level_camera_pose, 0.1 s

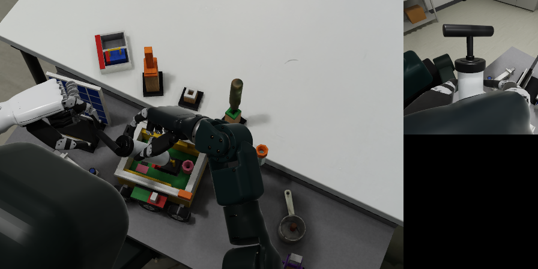R -136 1060 488, -80 49 -34, -35 8 93, 36, tips -24 95 168, -30 153 193, -35 84 132, -58 91 125, -76 101 110. L -202 963 471, 82 38 -43, 57 -53 62, 33, tips 35 80 176, 42 150 193, 45 88 133, 67 94 123, 84 103 107. Camera 1214, 0 90 44, 100 0 0
R466765372420549466465508593036t500500500i500500500m500500500r500500500l500500500 L450741368582538457557447562033t500500500i500500500m500500500r500500500l500500500

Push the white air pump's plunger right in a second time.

R466765372420549466465508593000 L452744368582538458557447563039
